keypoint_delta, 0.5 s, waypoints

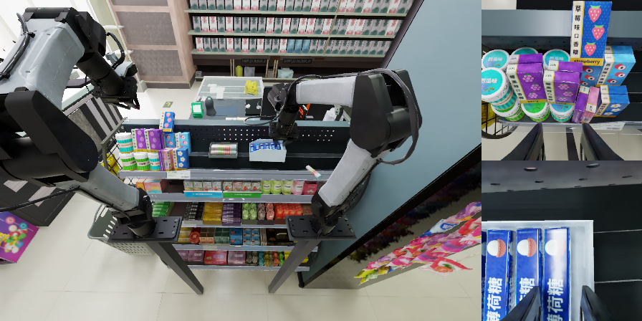R 164 449 551, 3 97 24, 100 -2 -5, 28. L -343 271 516, -2 88 47, 100 1 2, 26. Camera 559, 1 71 71, 100 -1 0

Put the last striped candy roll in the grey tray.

R495480506505500497496500498 L500500500496500500505500500
